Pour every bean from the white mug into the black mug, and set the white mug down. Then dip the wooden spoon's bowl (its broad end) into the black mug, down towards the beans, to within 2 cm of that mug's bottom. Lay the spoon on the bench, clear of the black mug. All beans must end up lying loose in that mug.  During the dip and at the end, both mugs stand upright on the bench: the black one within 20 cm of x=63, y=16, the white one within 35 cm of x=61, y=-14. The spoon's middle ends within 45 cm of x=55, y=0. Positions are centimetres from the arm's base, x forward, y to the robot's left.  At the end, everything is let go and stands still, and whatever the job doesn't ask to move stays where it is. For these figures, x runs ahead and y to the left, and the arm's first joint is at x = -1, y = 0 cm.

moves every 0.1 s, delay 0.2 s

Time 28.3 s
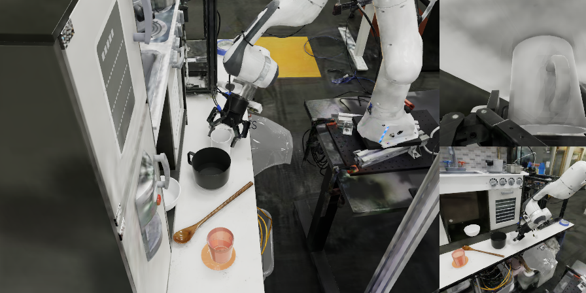C545 R497757510461571442583500444088e595624552

hold
hold
hold
R501500499499500500460
R501500500499500500460
R501500500499500500460
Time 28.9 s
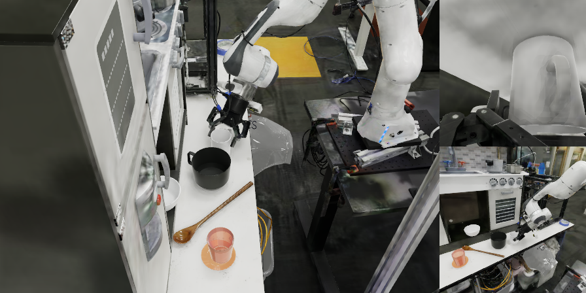C545 R497757510461571442583500444085e595624552

R501500500500500500460
R501500499500500500460
R501500499500500500460
R501500499500500500460
hold
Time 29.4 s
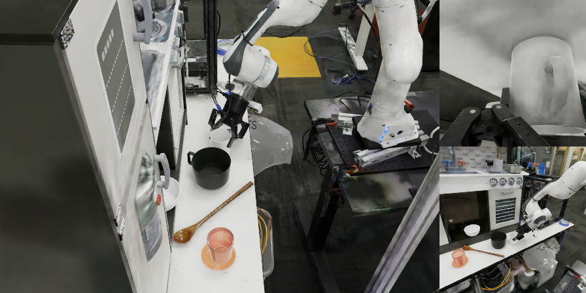C545 R497757510461571442583500444068e596624552

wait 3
R501479501505498500490
R502459502510496499490
R501449502517495498490
R502444501522496498490
R504450499526496498490
R506459498527497498490
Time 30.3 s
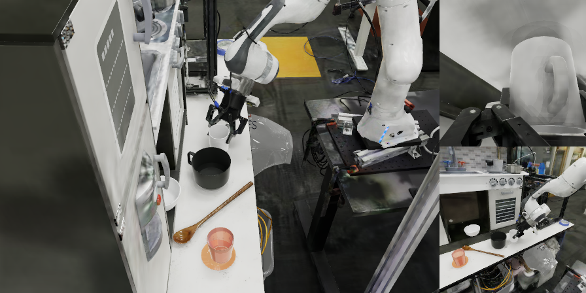C545 R495749510465578448586505450068e600621548

R506469499526497498490
R504476501526498499490
R502481502525498499490
R499484501525499500490
R498485499525498500490
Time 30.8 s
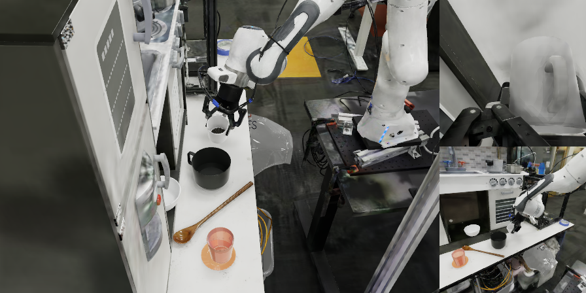C545 R495738507471592474591518462068e608615539

R496486497524498499490
R493486496524498498490
R490487497525499498490
R487490497526499499490
R484494496526498500490
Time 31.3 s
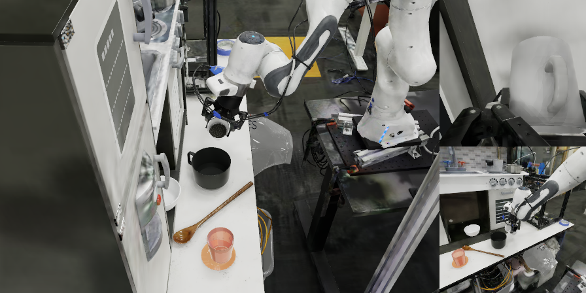C545 R496736504473596501594527477068e610616533

R482497496525498500490
R481499497523499501490
R480498499520500501490
R481497500518501502490
R481496501517501502490
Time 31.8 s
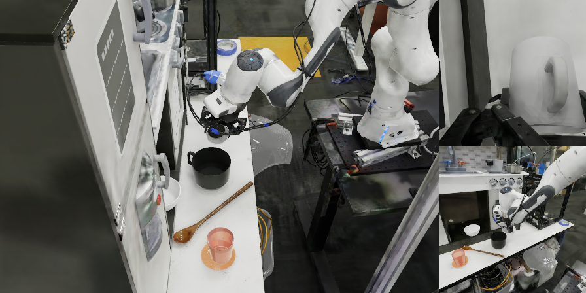C545 R494736500474593526595529492068e606619527

R482495501517501503490
R483495501516501503490
R485494502512502503490
R486493504508503504490
R487491507505503504490
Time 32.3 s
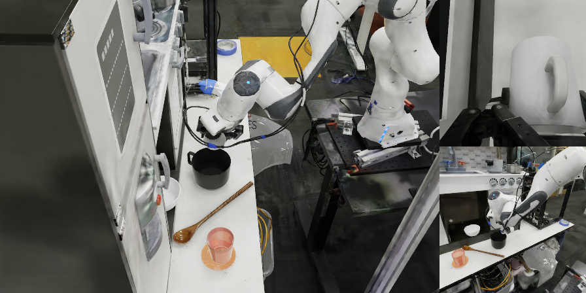C545 R492738497474588539596528500068e603622521

R488490509505503504490
R490489509504503504490
R491490508504503504490
R493492505503503503490
R496495502502502502490
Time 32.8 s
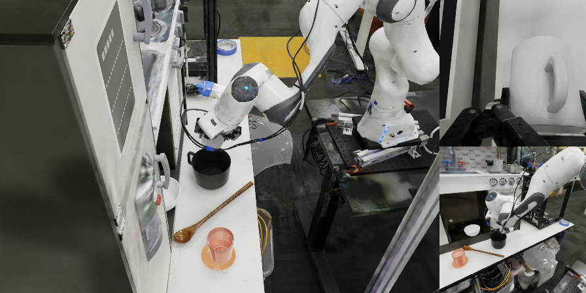C545 R490736498473587542596529500068e601624520

R498498500
hold
hold
hold
hold
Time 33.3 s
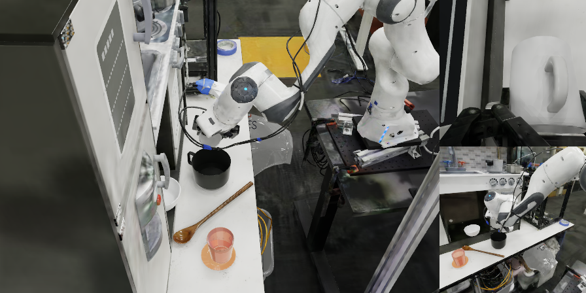C545 R489735499473585544595531499068e601624519

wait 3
R500501498508500501490
R500501497515500501490
R500503493521500502490
R499506490523500503490
R498506490523500503490
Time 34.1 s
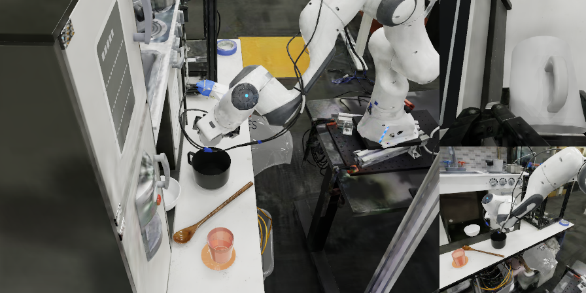C545 R490735499472579554595532503068e600626516

R496506492521500503490
R495504494517500502490
R494502496514501502490
R494501498512501501490
R495501498512501501490
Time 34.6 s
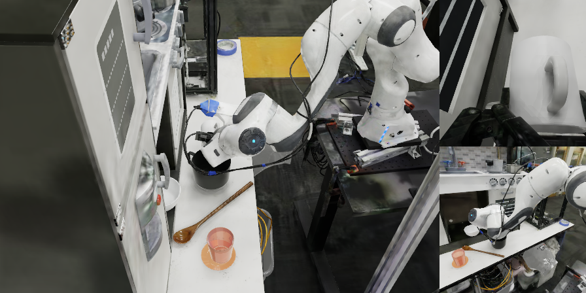C545 R491736496469562573594533512068e598634505

R496501497511500501490
R497501496511500501490
R498501496511500501490
R499501496511501501490
R499502496511501501490
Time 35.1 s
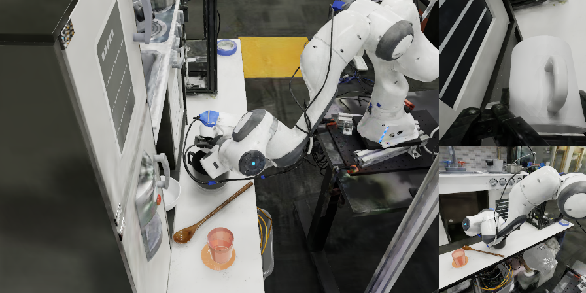C545 R490735495468550581593533517068e596640499

R498503495512501501490
R498503494513500501490
R498503494515500501490
R498504493517500500490
R498505492518501500490
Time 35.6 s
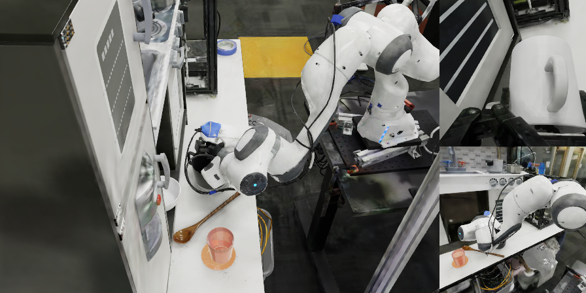C545 R490734493467536587592532521068e596648493

R497506494513501499490
R496506496508500498490
R496504500504500497490
R496501502502500496490
R497500503501501496490
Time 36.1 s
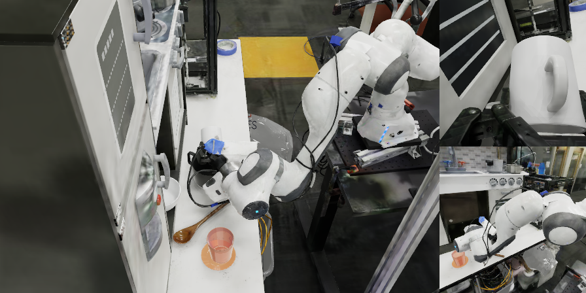C545 R490736490466522592591532526068e595657488

R498501503501501496490
R499503503501501496490
R500505503500501497490
R501505502
R501504501
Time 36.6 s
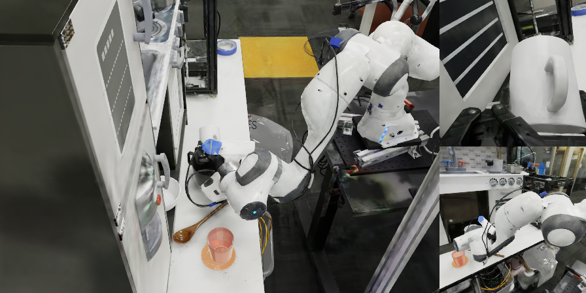C545 R489735490467521592592529526068e595658487

R502503500
R502502499
R502501499
hold
hold
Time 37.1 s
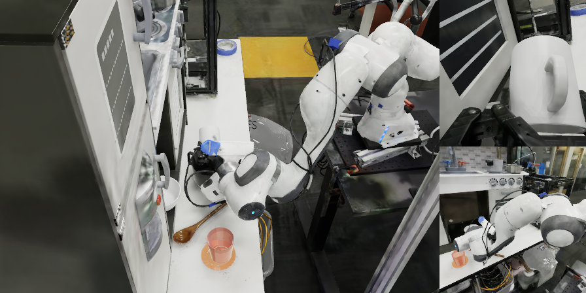C545 R489735491468522592592529525068e594658488

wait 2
R500500504492500499490
R500500508484500498490
R499499512476499498490
R500497515472499498490
R504496517470499498490
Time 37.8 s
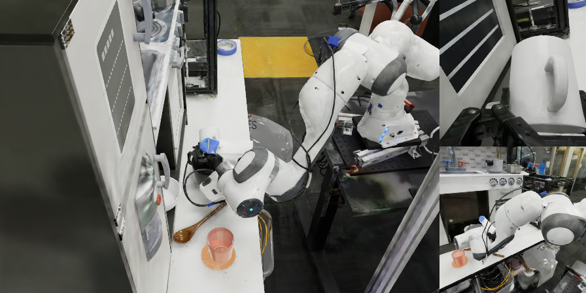C545 R488737491469531590593529522068e594655491

R509497516470499498490
R513499514470499498490
R515501512470499498490
R516500510470498498490
R516499510471498498490
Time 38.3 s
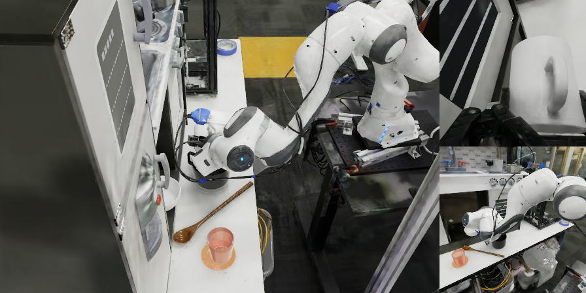C545 R485736496472561574594532510068e594639504

R516498509471498498490
R517497508471498498490
R520496510471500499490
R523495512472502501490
R525495514472503502490
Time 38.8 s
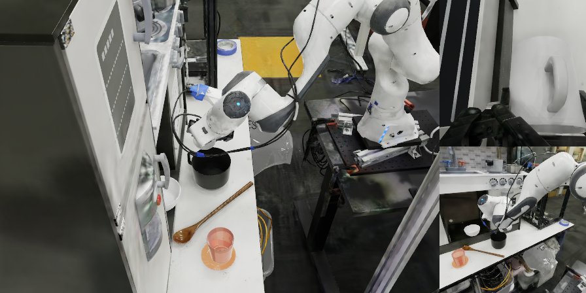C545 R485735499474584547595531497068e598627517

R527496514472504502490
R528497513472504503490
R527498513473504503490
R527499512473504503490
R526500512474505503490
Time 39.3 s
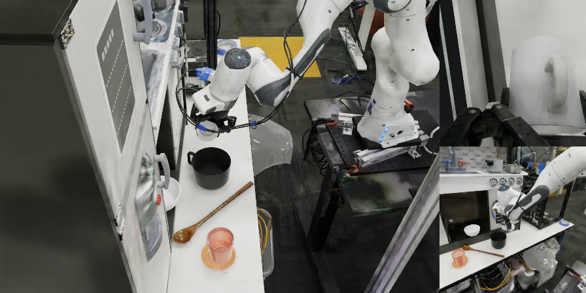C545 R488735503474595517594529480068e604620529

R524501512474505504490
R522502512475506505490
R521505513475506505490
R520507514476506505490
R518510515477506505490
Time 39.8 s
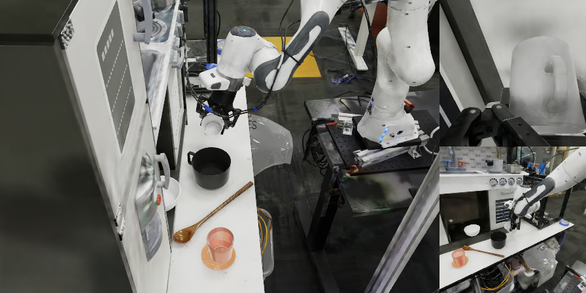C545 R492736506473595483591520463068e608616537

R516513516478507505490
R514519516479507504490
R512527516480507504490
R511535513483506502490
R510539510486504501490
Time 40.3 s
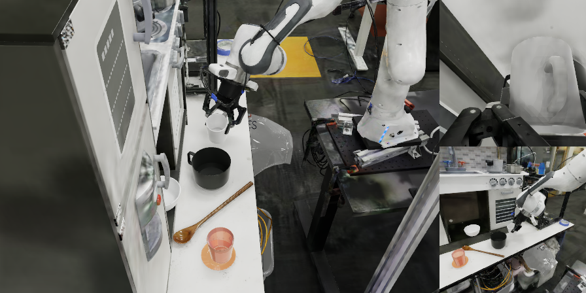C545 R495739508465582454586509450068e607616544

R508537507489503500490
R506532505491503500490
R504523504495502500490
R504519504497501500490
R504517503
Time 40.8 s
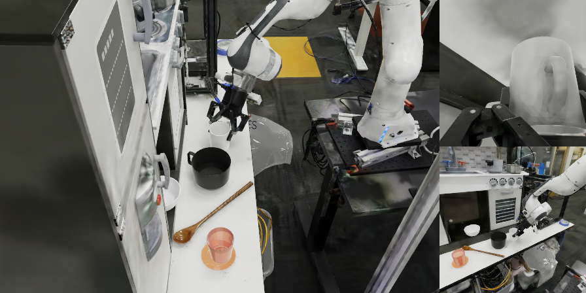C545 R496750509462572442584501446068e600621551

R505517503
R506518504500501499490
R507519505
R507520506
R507519507501501499490
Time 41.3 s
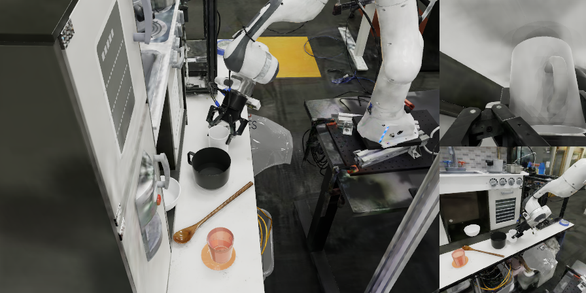C545 R496753508461570440584500446068e597623553

R507516507
R507513507
R508511507
R508509507
R508508506
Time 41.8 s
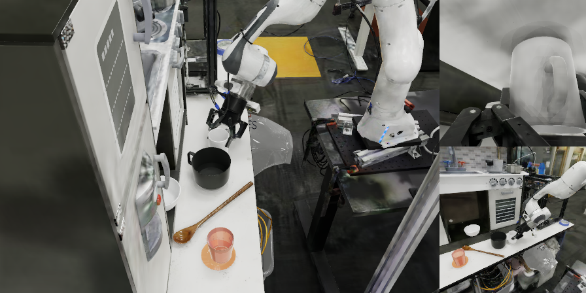C545 R495755508461569440584500445068e595625554

R507507506
R507505505
R505503503
R504502502
R504502502
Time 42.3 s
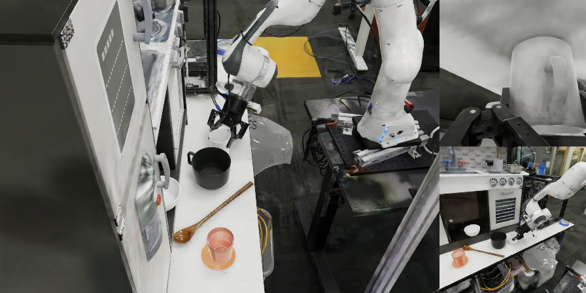C545 R496757509461570440584500445068e595625554

R504502502
R504502502
R504502502
R504502502
R503501501
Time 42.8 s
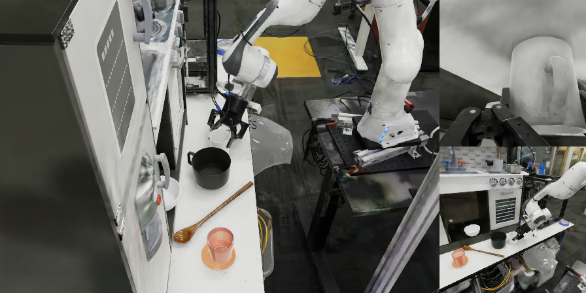C545 R497757510461570441583500445068e595625554

R503501500
R502501500
R502501499
R502501499
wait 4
R501501499499500499520
R501501499499500499520
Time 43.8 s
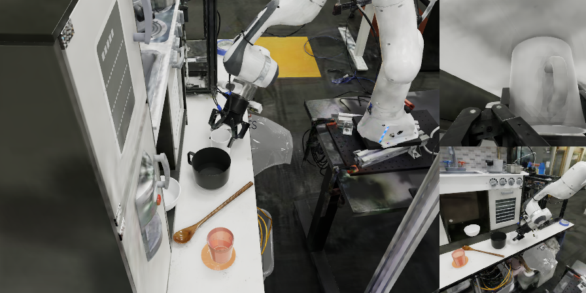C545 R497757510461571441583500445068e595625554

R501501499499500499520
R498498499499500500513
R492494498
R490493498
R490493498
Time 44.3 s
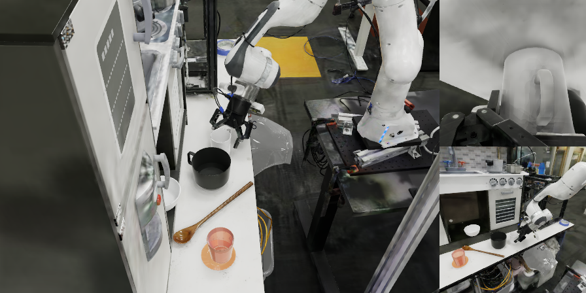C545 R500759510462572442583499445088e595625554

R492494498
R495496498
R498498498
hold
hold
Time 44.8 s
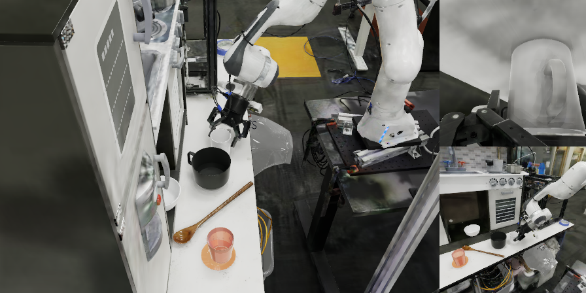C545 R497757510461571441583500445088e596624554

R503479501502500498500
R505457503504500497500
R506442498510500493500
R509435494516500490500
R514442487521501488500
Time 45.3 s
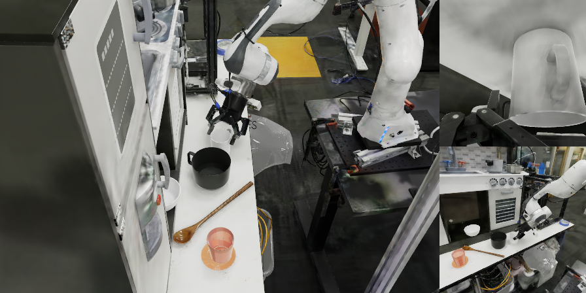C545 R496751510464573443584499445088e599622551

R516452484523501487500
R515465484523502486500
R512475486522502486500
R507486491517503489500
R502494495513502492500
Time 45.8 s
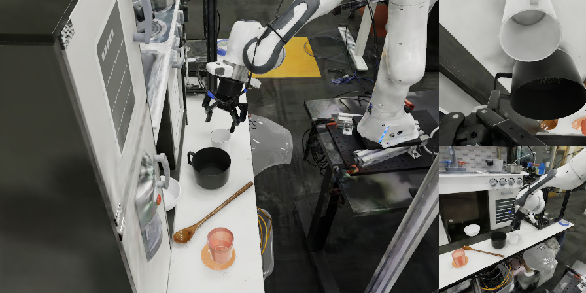C545 R498733502478591465584500446088e611614542

R499499497510502493500
R498501497508501494500
R496502495507501494500
R495503494506500495500
R495504495504500496500
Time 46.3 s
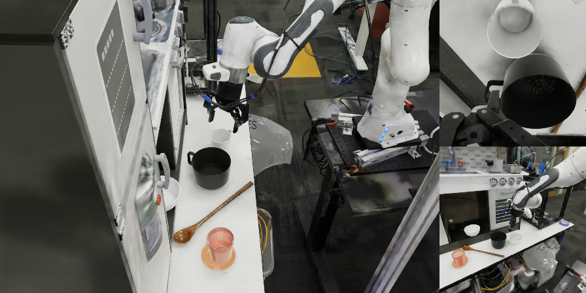C545 R500730499486597479583500445088e612614539

R495504497503500498500
R495504499
R495503501
R496503500
R496503500
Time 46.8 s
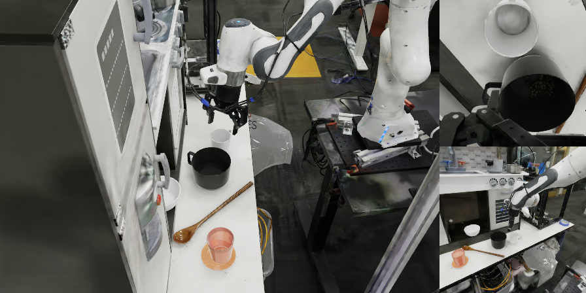C545 R500730498488598482583500445088e610615538

R497502499
R497502499
hold
hold
hold
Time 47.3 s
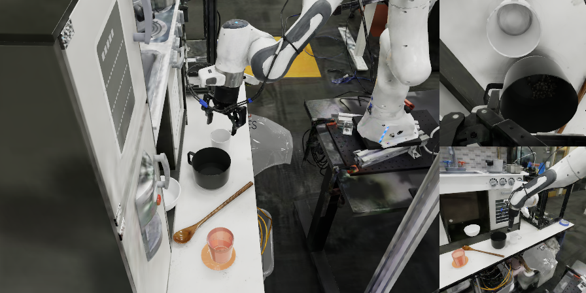C545 R499731498489598483583500445088e609615538

hold
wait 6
R500503486499501501500
R498507471498503502500
R495510459496503503500
R493510466497503503500
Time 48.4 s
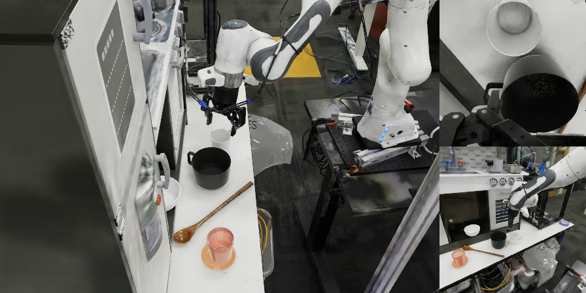C545 R499731496489598483583499444088e608616537

R490512464496504504500
R487513462495505505500
R486514456494505506500
R489511465495504505500
R489511463495505505500
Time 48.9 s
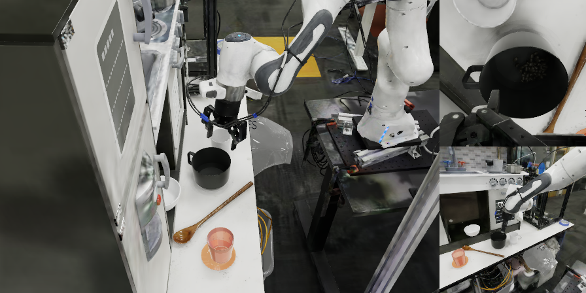C545 R498735482485597480580500440088e606618534

R488511461494506506500
R487512456493506507500
R489510466495505505500
R489511465495505505500
R487511462494505506500
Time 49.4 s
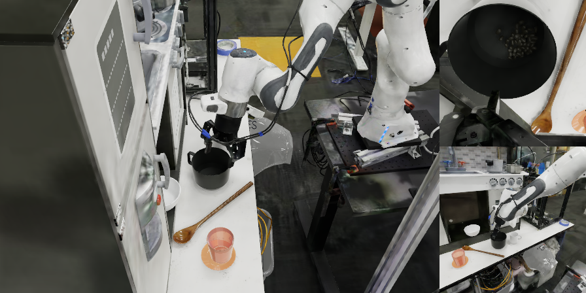C545 R497739467480595476576500435088e602621529

R486511460494506506500
R488511467495505505500
R488510471496504505500
R487508476497503504500
R487506479497503504500
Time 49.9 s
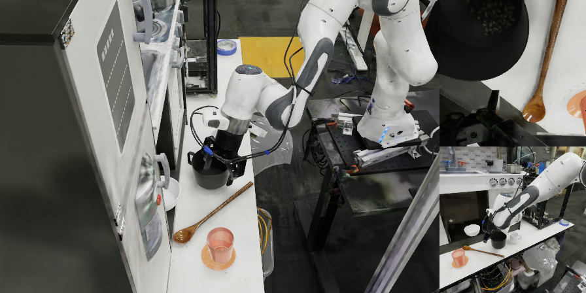C545 R495742454475593472573499431088e598625524

R488505481497503504500
R489505483497502504500
R490505486498502504500
R490504488498502503500
R491504489498502503500
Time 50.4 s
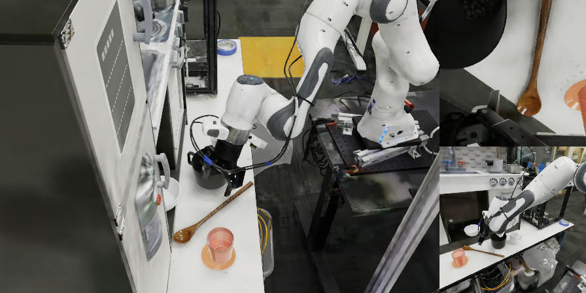C545 R494744447473592471571499430088e596628521

R491503489498502503500
R491503490498502504500
R492503492498501503500
R492502495498501503500
R492501498498501503500
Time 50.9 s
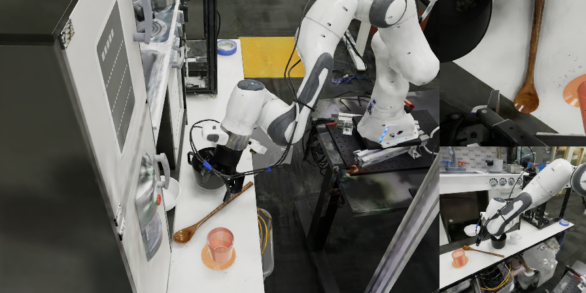C545 R493745444472591471570499429088e595629519

R493500499498501503500
R493500499499501503500
R494501499499501503500
R495501499
R497502499
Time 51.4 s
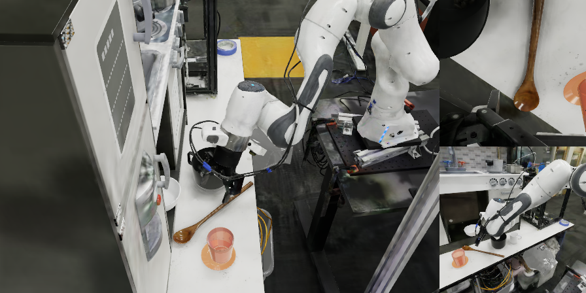C545 R492745444470591470570500429088e595630518

hold
hold
hold
hold
hold
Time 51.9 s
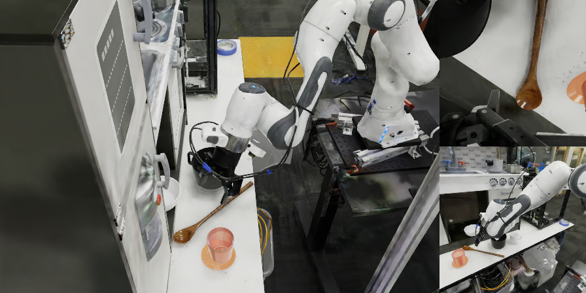C545 R491745443469590470570500428088e594631517

R498514498501500498460
R496528495503500496460
R496527495503500496460
R495533494503500496464
R496532495503500496474
R496530496503500496484
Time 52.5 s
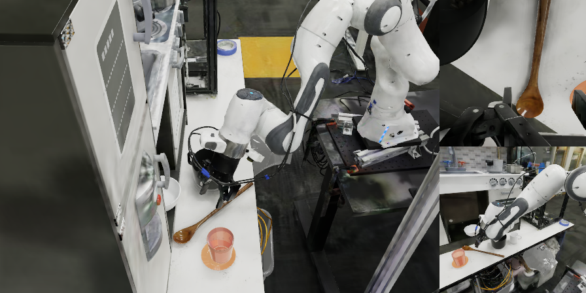C545 R490752442470591472570501428054e591634515

R497522497502500496494
R497518498502499497500
R498515499502499497500
R499514500
R500514500
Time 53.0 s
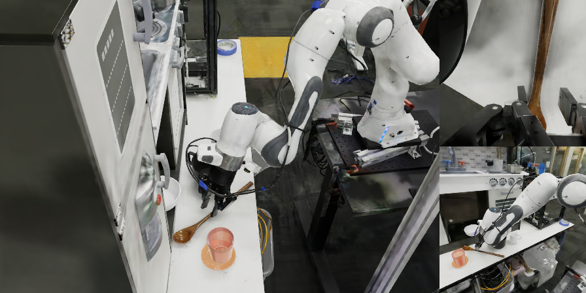C545 R489761441472592473570501428038e588640512

R501513500
R501511500
R500510500
R500510500
R499508500
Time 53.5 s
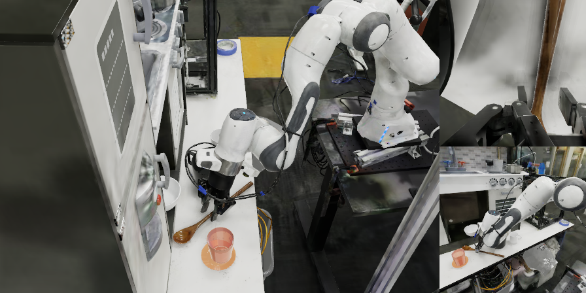C545 R489766441473593474570500429038e586643511

R499505501
R499502500
hold
hold
hold
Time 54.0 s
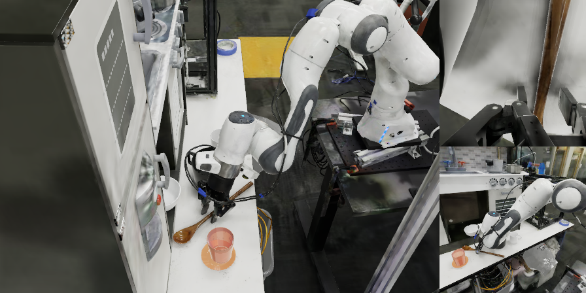C545 R489767441473593474570500428038e585644511

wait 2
R501501501500500499462
R501501501500500499462
R501501501500500499465
R501500501500500499476
R501501501500500499486
R501501501500500500490
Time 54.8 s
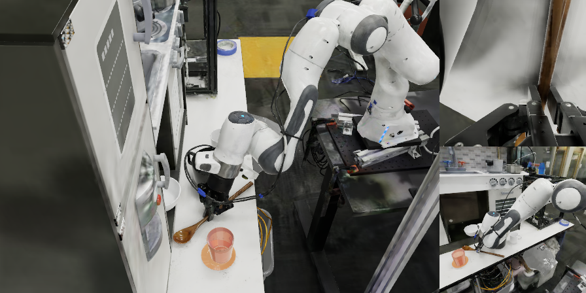C545 R489767441473593474570500428011e585644511

R501501501500500500490
R501501501500500500490
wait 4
R505480504502499499490
R509459506505499499490
R513439514509497498490
R516424520513496499490
R519419530517496498490
R522422538519496498490
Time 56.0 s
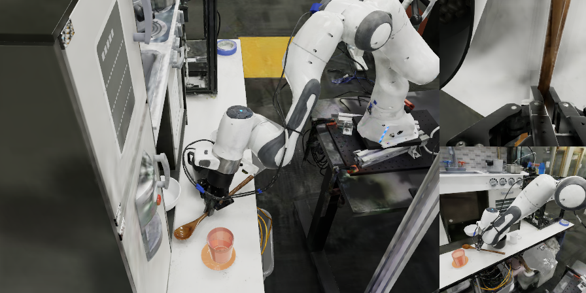C545 R490758443476595479572503431011e590638512

R524431544521496497490
R523438548523496497490
R522447549523496497490
R519452548523496498490
R516458546523496498490
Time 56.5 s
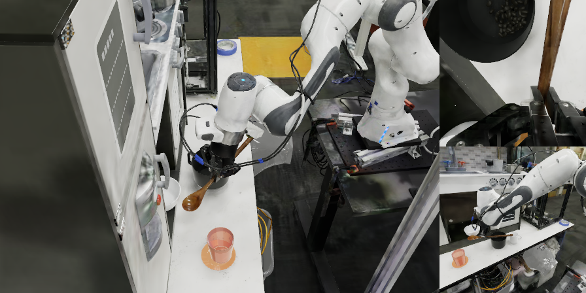C545 R496733458482598505578517440011e601626515

R514461544524495498490
R513466542524494497490
R512469541524493497490
R511472540523493497490
R510475538522492497490
